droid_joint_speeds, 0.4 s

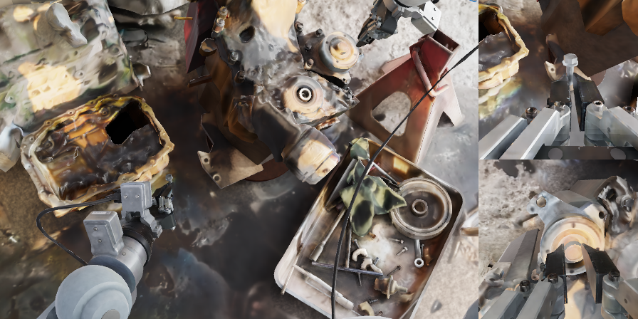R joints -122 -67 17 65 -72 -4 49, 591 -409 400, 19 21 -96, -83 55 -4, 17. L joints 43 -43 27 -119 -75 20 -36, 456 16 326, 66 -47 -58, -38 -88 28, 6. Camera 104 6 1195, 38 -13 -92, -33 -94 0

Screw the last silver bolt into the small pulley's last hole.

[0.42, -0.25, -0.01, 0.49, -0.24, -0.22, -0.11, 0.84, -0.23, -0.38, 0.16, 0.01, 0.52, 0.18, -0.07, 1.00]
